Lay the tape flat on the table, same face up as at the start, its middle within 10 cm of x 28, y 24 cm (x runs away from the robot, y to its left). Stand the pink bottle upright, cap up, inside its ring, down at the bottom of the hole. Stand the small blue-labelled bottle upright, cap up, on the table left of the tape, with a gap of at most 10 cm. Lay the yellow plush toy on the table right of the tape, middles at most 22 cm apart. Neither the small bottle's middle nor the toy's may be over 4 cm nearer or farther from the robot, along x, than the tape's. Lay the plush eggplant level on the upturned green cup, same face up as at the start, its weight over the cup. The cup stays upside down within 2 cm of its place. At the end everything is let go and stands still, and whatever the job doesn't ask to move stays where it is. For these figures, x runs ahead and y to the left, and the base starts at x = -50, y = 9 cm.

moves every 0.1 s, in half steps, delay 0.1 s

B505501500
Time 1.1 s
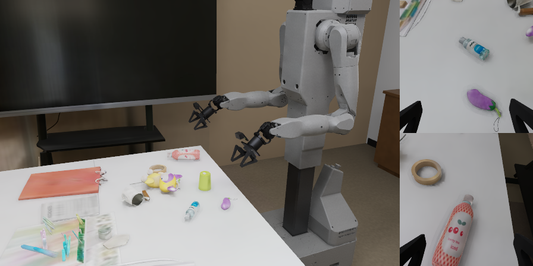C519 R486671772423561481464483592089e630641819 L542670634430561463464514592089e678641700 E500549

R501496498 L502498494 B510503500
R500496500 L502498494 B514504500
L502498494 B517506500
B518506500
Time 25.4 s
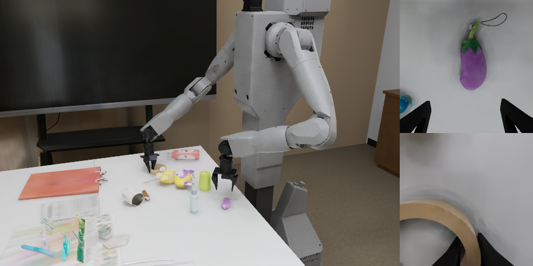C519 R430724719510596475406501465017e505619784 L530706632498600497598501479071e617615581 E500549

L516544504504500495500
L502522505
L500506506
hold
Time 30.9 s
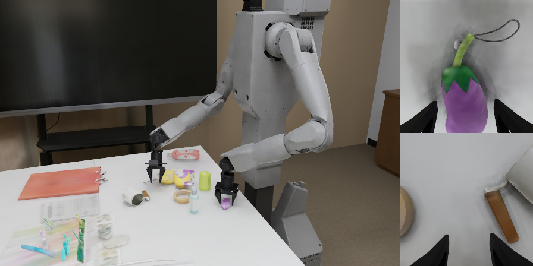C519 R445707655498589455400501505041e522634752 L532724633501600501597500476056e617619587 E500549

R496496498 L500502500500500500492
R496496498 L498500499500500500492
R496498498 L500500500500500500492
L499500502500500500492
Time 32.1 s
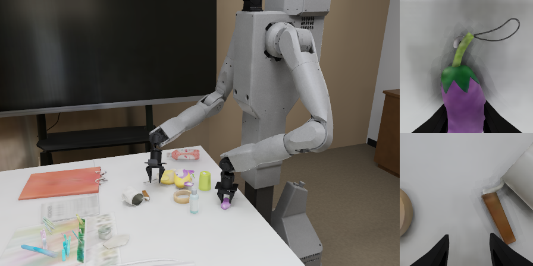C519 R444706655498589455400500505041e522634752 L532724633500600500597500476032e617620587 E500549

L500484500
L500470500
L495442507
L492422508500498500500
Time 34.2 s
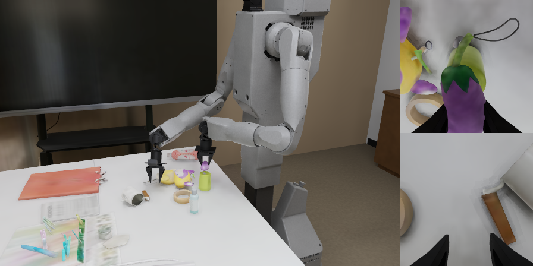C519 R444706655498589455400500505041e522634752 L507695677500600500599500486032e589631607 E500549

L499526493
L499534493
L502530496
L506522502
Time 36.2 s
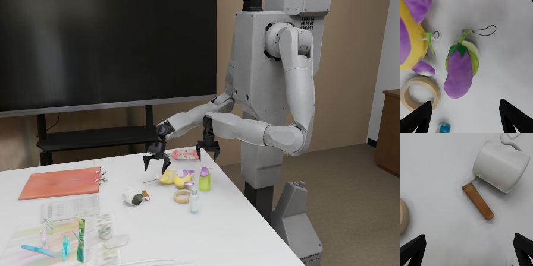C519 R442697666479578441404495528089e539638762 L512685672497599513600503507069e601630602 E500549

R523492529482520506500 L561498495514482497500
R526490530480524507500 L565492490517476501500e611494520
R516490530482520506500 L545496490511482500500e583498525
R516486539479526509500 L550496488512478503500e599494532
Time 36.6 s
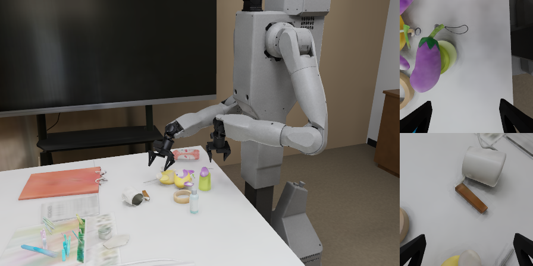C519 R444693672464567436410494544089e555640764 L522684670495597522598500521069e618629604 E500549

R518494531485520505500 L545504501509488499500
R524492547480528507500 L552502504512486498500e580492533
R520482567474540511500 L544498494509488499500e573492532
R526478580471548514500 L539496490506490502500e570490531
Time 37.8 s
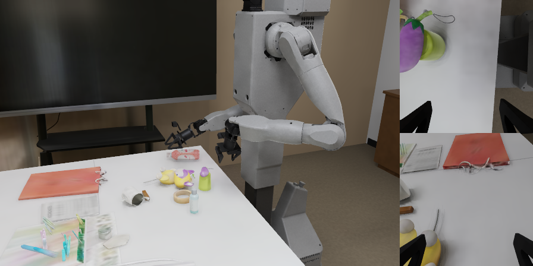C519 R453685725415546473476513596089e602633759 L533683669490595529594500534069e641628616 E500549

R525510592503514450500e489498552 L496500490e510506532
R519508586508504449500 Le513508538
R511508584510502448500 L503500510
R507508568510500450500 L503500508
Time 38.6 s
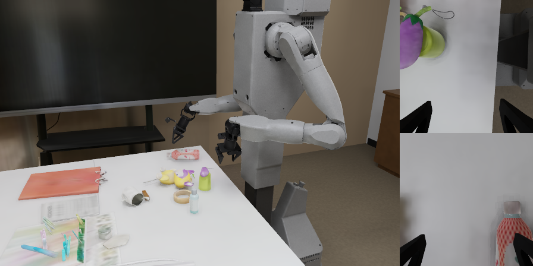C519 R459688750452586484496516599089e591633779 L533683666489595528594500535069e642629621 E500549

R518520555515492454500e364424716 L502500505
R521522560518492447500e346412713 L500500494
R523524566521492439500e322400708 L499500493
R522526572523492434500e302390698 Le507504525
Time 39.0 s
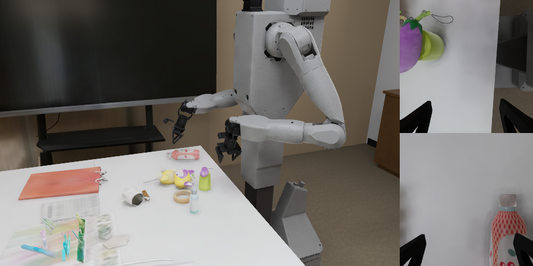C519 R461690753464592485496515599089e581628797 L533683668490595529594500535069e643630624 E500549

R523530581526490426500e284380684 Le506504526
R522530589527492423500e257360677 L500500504
R523536598530492422500e238338669
R525540608533494420500e227326654
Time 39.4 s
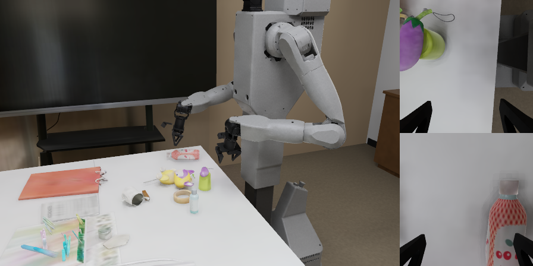C519 R463694753480597485495514599089e567622811 L533683668490595529594500535069e644630626 E500549

R526554616535496426500e252342625
R523566628534498432500e279362597
R517568632534500443500e310378578
R510566629531504456500e344396559 Le503502514
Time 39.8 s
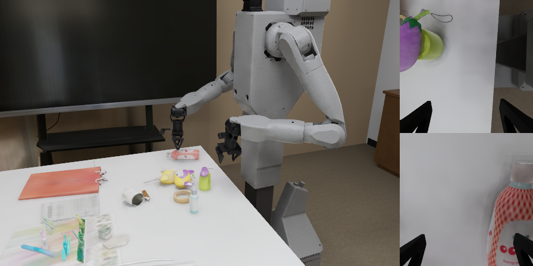C519 R467700752501599488491512599089e549613821 L533683668490595529594499534069e644630627 E500549

R498546616527506470500e383416543 Le503502514
R485524595520506482500e423440529 L498500504
R474502563513504495500e459464516
R477492525
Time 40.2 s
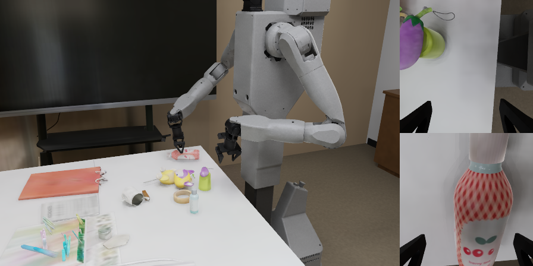C519 R470709767518598500493501600089e533603827 L533683667490595529594500535069e644630628 E500549

R494496498
R503500493
R503500497
hold
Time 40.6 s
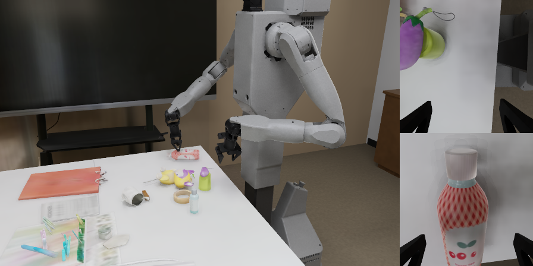C519 R466708769517599502495499600089e531602827 L533683667490595529594500535069e644630628 E500549

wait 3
R501508498
R500518494
R505536489e478500491
R505548489e471502486
R494544500
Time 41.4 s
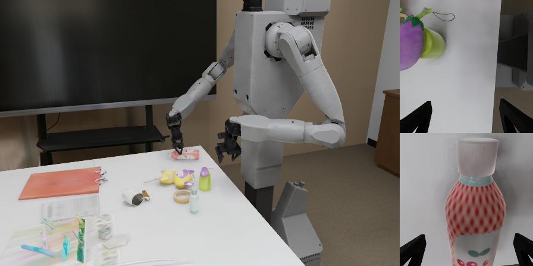C519 R471713766519598500494501600089e530603826 L533683667490595529594500535069e644631628 E500549

R482540506
R492534503
R500528500e472490495
R503516497500498500460e464478503
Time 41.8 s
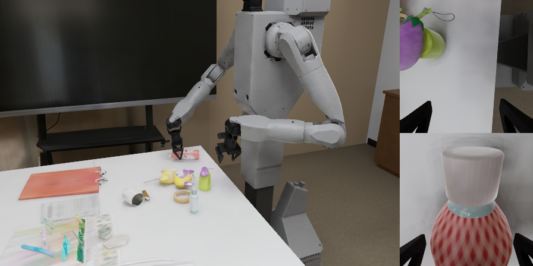C519 R469721767518598501494500600089e528605823 L533683667490595529594500535069e644631628 E500549

R488498504499498502460
R472488506500502504460
R482492508503500503460
R494496504500500500460
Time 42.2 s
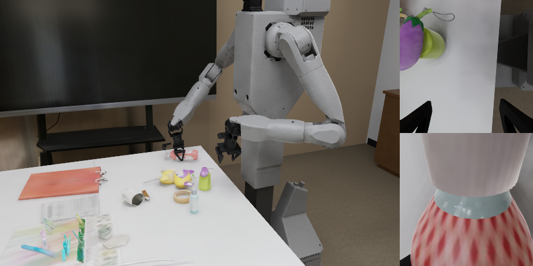C519 R471724766517598501494500600061e524603823 L533683667490595529594500535069e644631628 E500549

R496496500500500500460
R494496500
R494496498
R496496498
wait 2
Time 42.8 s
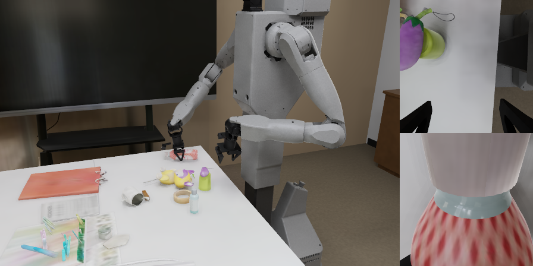C519 R470723767517598501494500600061e524603823 L533683667490595529594500535069e644631628 E500549

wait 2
R500486500
R498472499
R498446495498496504490
R499428491499490508490e477436540
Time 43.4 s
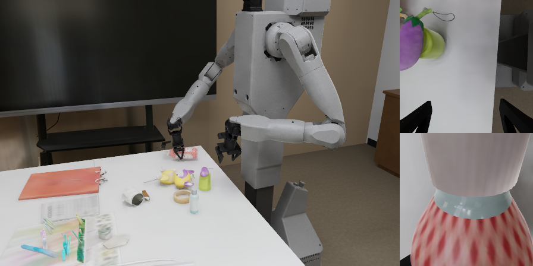C519 R470719765517599501494500600061e523600825 L533683667490595529594500535069e644631628 E500549

R506418474497480518490e477426545
R492408462497472529490
R491414442493468534490
R504426432491466533490
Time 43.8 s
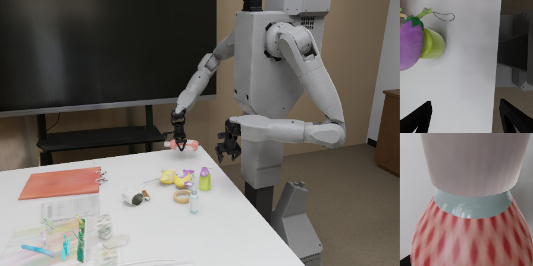C519 R470703759503600501478500598061e520589832 L533683667490595529594500535069e644631628 E500549

R513436425490466530490
R517442423488466530490
R514448417484466528490
R511452414482466527490
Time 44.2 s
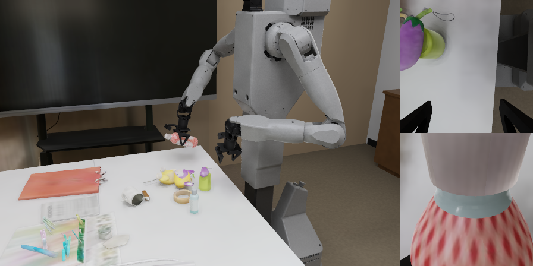C519 R470689744481598491455500589061e520584835 L533683667490595529594500535069e644631628 E500549

R511456409480466527490
R504454405480466528490
R504458400476466527490
R506462396475468524490
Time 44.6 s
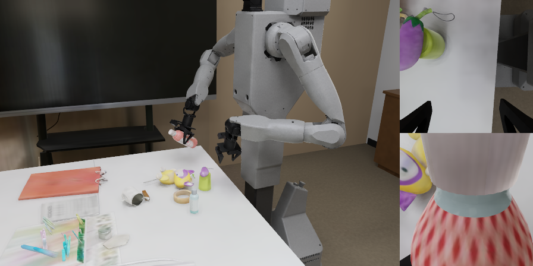C519 R472681727468591473434499575061e520584835 L533683667490595529594500535069e644631628 E500549

R509466393474468522490
R508466391471466523490
R504468389469466522490
R501472392468468519490
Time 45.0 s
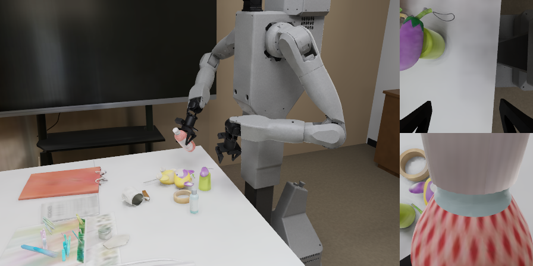C519 R475675707465579449417500556061e519589831 L533683667490595529594500535069e644631628 E500549

R501478392467468517490
R503478391465466516490e498554456
R504482389466466514490e499560450
R509486387465468512490
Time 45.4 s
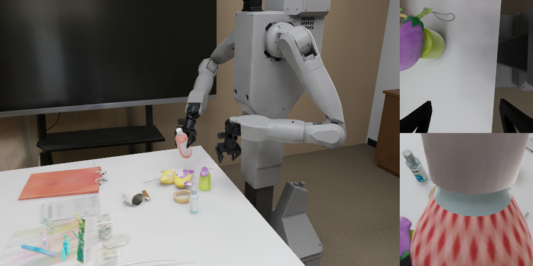C519 R475671687473562426406500534061e517597824 L533683667490595529594500535069e644631628 E500549

R514494387465468507490
R508490385462468508490
R504492385460468507490
R506496386462466504490
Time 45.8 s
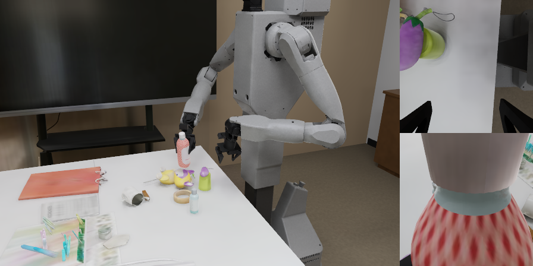C519 R478672667491542409401501511061e515609812 L533683667490595529594500535069e644631628 E500549

R507512393467470502490
R504506426478484502490e500546426
R505510429480486501490e505544424
R514504445483486499490
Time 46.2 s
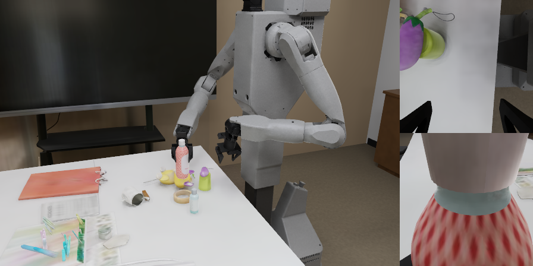C519 R479675650508525403400501492061e513619795 L533683667490595529594500535069e644631628 E500549

R503536460491494501490
R507546466491496501490
R505544476493498501490
R509532482494498500490
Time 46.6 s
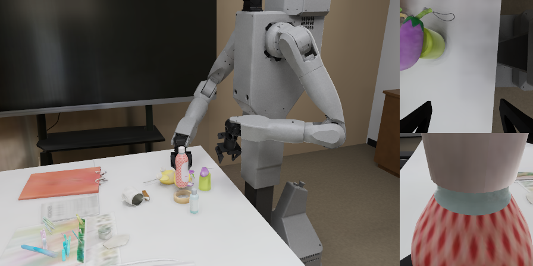C519 R479685645511521403401501489061e514623786 L533683667490595529594500535069e644631628 E500549

R510506487494498500490
R504496491
R506490492
R506490492
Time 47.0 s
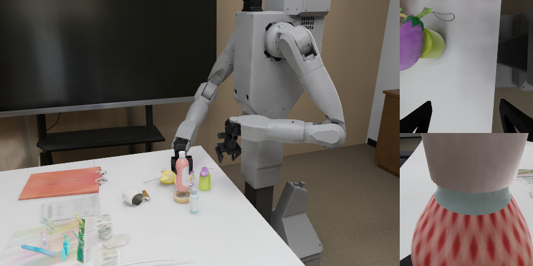C519 R480688644512521403401501488061e515625783 L533683667490595529594500535069e644631628 E500549

R506490492
R506490492
R505492493
R504494495
R503496497
hold
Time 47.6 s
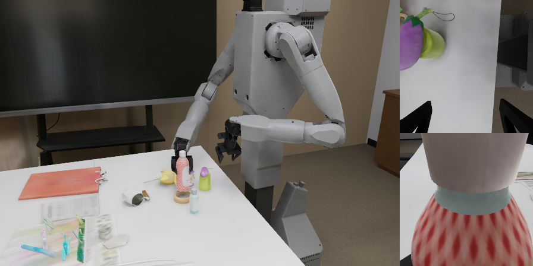C519 R480687643512519403401501488061e515625782 L533683667490595529594500535069e644631628 E500549

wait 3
R502506496
R502512494
R501526492
R502538494
R502544496
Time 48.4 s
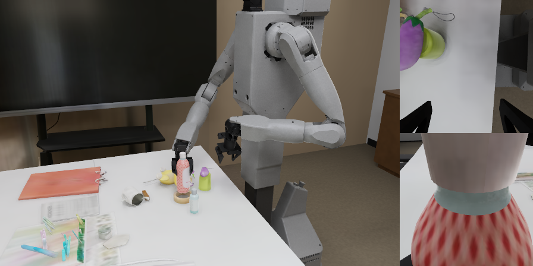C519 R480690642512518402401501488061e516626780 L533683667490595529594500535069e644631628 E500549

R503542499
R500532500
R500524500
R500514500
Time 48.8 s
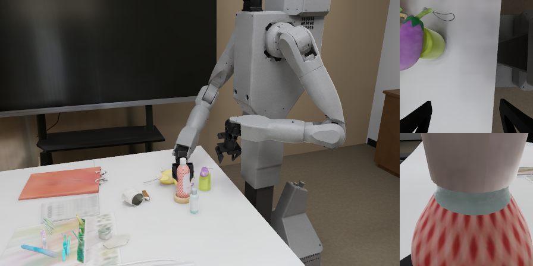C519 R481696641512518402401501488061e517628776 L533683667490595529594500535069e644631628 E500549

R500508500
hold
hold
hold
hold
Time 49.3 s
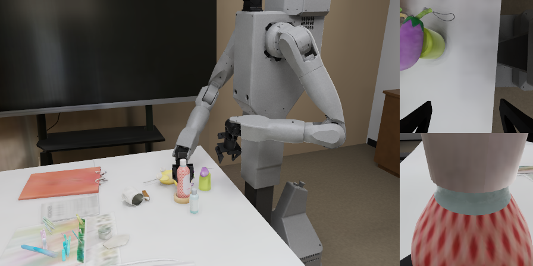C519 R481698641512518402401501488061e517628775 L533683667490595529594500535069e644631628 E500549

hold
hold
hold
R500498500500500500530
R497498501500500500530
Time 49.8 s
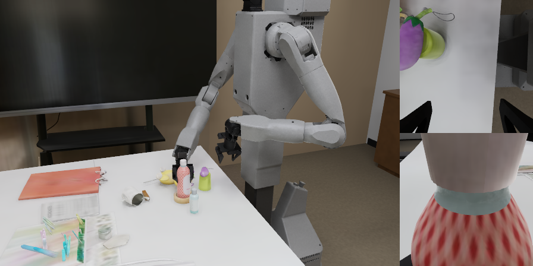C519 R481698641512519402401501488062e517628775 L533683667490595529594500535069e644631628 E500549

R499500502500500500526
R500510506504500500507
R506514507
R504510506
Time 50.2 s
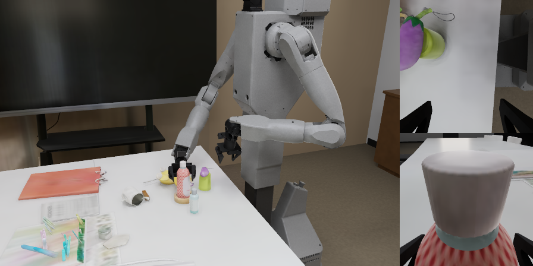C519 R480695640512516402401499488089e516628775 L533683667490595529594500535069e644631628 E500549

R502508505
R501504503
hold
R499500513
R496498526
R492492551
R491492574
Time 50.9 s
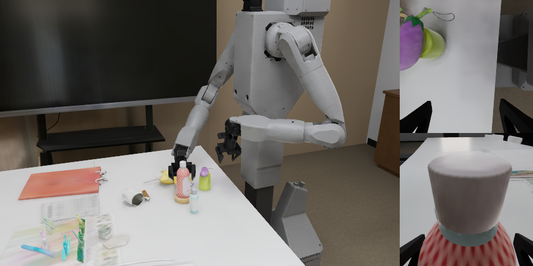C519 R480695642513517402401499487089e516627778 L533683667490595529594500535069e644631628 E500549

R492466579
R492440572
R493422545
R496424524
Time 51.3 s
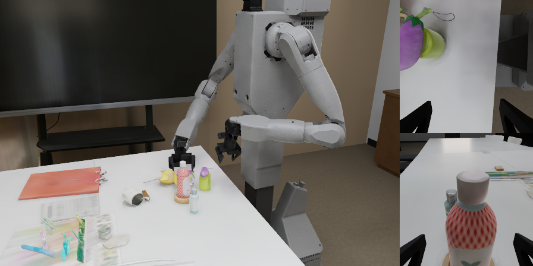C519 R479687656513517402401500487089e516622791 L533683667490595529594500535069e644631628 E500549

R497442507e504486532
R503458499e507496516
R510484497
R513502501
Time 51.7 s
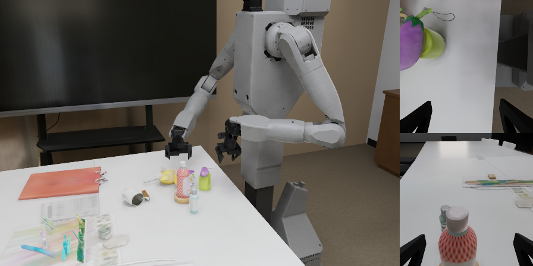C519 R475674657511516402401499489089e515618798 L533683667490595529594500535069e644631628 E500549

R508504501
hold
hold
hold
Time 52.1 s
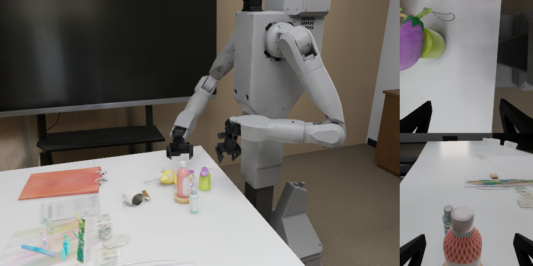C519 R476674657511517402401499488089e515618798 L533683667490595529594500535069e644631628 E500549

hold
hold
hold
hold
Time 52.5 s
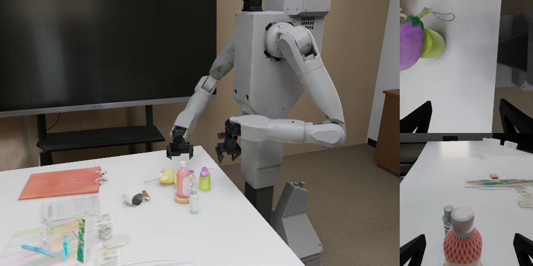C519 R476674657511517402401499488089e515618798 L533683667490595529594500535069e644631628 E500549

hold
hold
hold
hold
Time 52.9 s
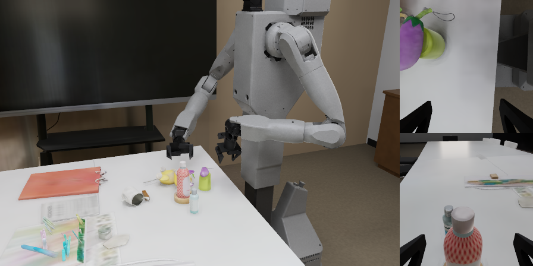C519 R476674657511517402401499488089e515618798 L533683667490595529594500535069e644631628 E500549

hold
hold
hold
hold
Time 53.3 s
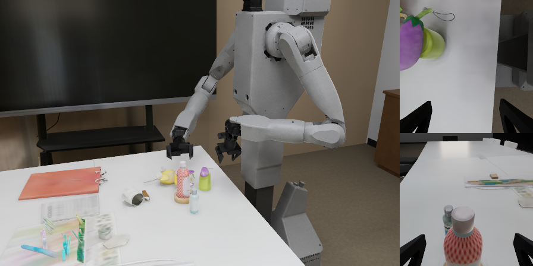C519 R476674657511517402401499488089e515618798 L533683667490595529594500535069e644631628 E500549

done
